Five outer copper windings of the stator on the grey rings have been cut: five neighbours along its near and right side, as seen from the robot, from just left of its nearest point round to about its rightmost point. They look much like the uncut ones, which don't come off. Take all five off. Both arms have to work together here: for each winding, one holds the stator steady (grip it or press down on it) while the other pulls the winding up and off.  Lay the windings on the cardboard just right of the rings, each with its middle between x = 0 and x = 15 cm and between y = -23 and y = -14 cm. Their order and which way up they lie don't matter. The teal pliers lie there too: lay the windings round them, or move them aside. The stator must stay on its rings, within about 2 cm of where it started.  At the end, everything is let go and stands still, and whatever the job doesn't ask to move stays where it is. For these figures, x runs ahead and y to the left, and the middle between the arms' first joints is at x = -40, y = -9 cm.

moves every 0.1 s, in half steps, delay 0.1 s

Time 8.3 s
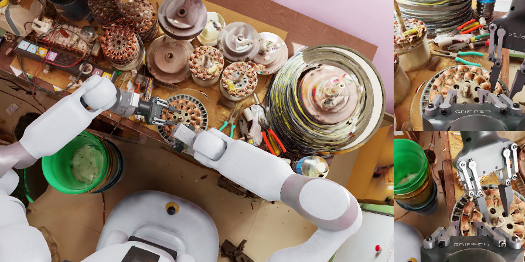C583 R479820285460588525553500585025e569696231 L486818297576565488484501401036e363758247

R499512498e490496507 L510508499
R500510500e490496507 L508508499
R501510502 L509508501
R499506503 L505504503
R499504498 L503500501500500500464
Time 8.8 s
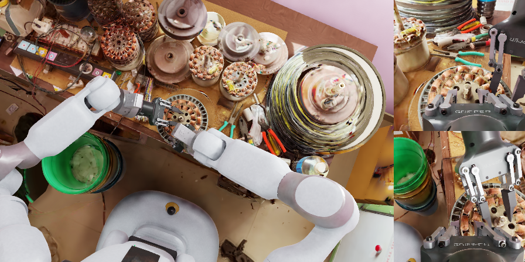C583 R479822285460588525553500585025e567696232 L488820296576564488484501401036e365759247

L501500502500500500464
L501500502500500500474
L498500501500500500485
L500500500500500500485
L500500500500500500485
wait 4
R499502498500500500476
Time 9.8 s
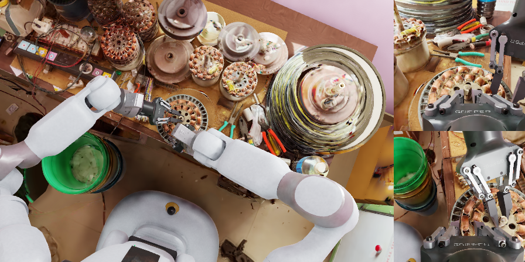C583 R479822285460588525553500585025e567697232 L488820296576564488484501401015e365759247

R499502498500500500476
R499500498498500501485
R499500498498500501488
R499500498500500500488
R499500498500500500488
